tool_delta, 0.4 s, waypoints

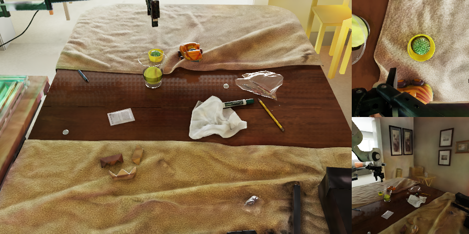R -84 661 1283, 0 100 0, -22 0 98, 89. Camera 834, 0 66 75, 100 0 0

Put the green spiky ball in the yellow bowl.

done
